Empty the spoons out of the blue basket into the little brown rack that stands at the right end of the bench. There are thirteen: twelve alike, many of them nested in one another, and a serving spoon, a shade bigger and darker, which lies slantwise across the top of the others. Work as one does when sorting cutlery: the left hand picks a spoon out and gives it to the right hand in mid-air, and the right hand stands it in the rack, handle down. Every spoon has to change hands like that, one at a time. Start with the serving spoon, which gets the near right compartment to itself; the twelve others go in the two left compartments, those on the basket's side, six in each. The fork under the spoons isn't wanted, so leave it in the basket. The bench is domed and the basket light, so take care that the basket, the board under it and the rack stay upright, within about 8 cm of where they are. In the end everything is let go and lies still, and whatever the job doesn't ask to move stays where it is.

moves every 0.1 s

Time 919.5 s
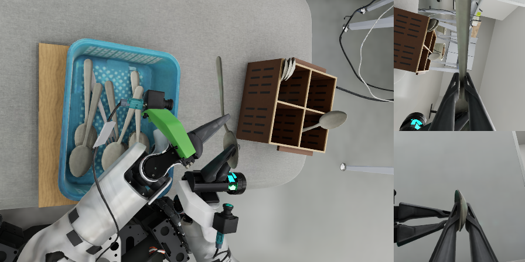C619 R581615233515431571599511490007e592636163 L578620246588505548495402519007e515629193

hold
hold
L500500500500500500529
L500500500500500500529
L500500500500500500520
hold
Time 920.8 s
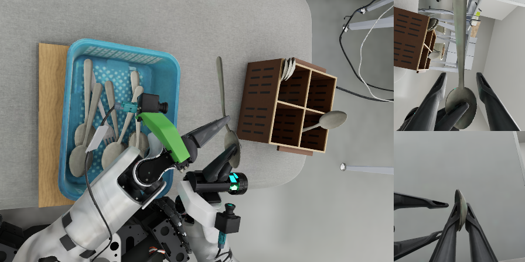C619 R581615233515432572599511490007e593636163 L576619245588504548495402518035e513630192

R517493503487496495493 L475504487506500502500e467504493
R528488506479495492493 L481508489512501505500
R539483509472497489493 L487514492520504510500
R547480512466499487493 L492520496527507515500
R553479517463504487493 L493526498527509522500
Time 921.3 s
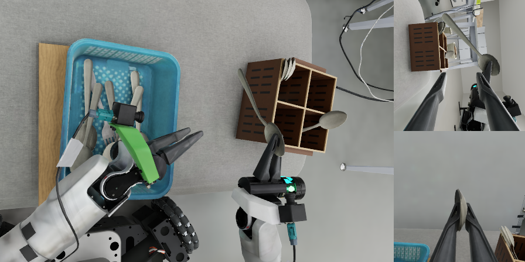C619 R600609238504473596600494494007e614629160 L566626240590504543512402483035e498629192

R557478521462508487493 L492528497526510528500
R562477530461513490493 L490529497521510534500
R566476536460517492493e539463559 L489530498516509538500
R569476542462521496493e530454567 L489529499511506540500
R570476546464524500494e520444569 L488529499508502541500
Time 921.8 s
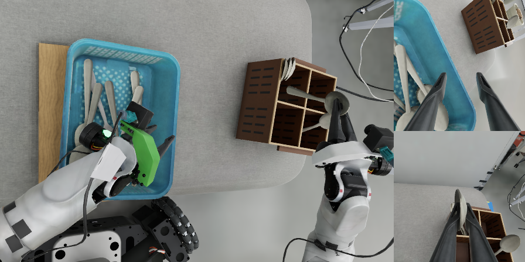C619 R629603254527537589595475481007e631613180 L561643239577552537564440451035e492623199

R555479539473521503494e505451557 L487528499505499542500
R545484532479518505494e493460548 L486527499502496542500
R525488519489511504494 L488522499501495536500e522502506
R508492508497504502494 L490519500500494530500e528518491
R503499502 L494514498498494519500
